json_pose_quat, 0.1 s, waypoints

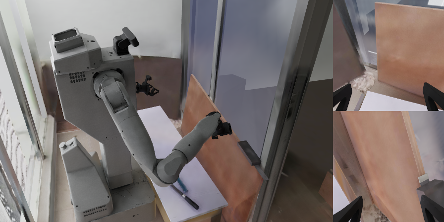R 599 -274 283, 50 22 -84, 83 -41 39, 72. L 434 463 234, 91 22 -36, 23 -97 0, 89. Camera -225 -1433 1402, 31 77 -56, 93 -37 0
{"right": {"position": [0.599, -0.274, 0.283], "rotation": [0.052, 0.791, 0.541, 0.281], "gripper": 0.072}, "left": {"position": [0.434, 0.463, 0.234], "rotation": [0.067, -0.819, -0.094, -0.563], "gripper": 0.089}}

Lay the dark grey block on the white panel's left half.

{"right": {"position": [0.629, -0.321, 0.305], "rotation": [0.072, 0.768, 0.601, 0.211], "gripper": 0.073}, "left": {"position": [0.434, 0.461, 0.230], "rotation": [0.064, -0.819, -0.095, -0.563]}}
